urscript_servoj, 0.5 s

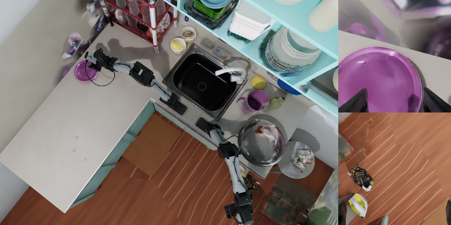R joints -132 121 123 -62 0 0, -344 -541 194, -32 -36 -88, -74 67 0, 98. L joints 97 131 96 3 -15 -6, -118 773 97, -35 78 -51, 92 38 -4, 54. Camera -307 -30 1656, 14 10 -98, 58 -81 0
servoj([-2.3030, 2.1153, 2.1411, -1.0905, -0.0038, 0.0049]) # right
rq_move(0) # right
servoj([1.6899, 2.2832, 1.6733, 0.0532, -0.2536, -0.1030]) # left
rq_move(116) # left

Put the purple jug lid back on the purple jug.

servoj([1.6599, 2.7544, 2.4239, -0.3092, -0.5169, 0.0284]) # left
rq_move(0) # left
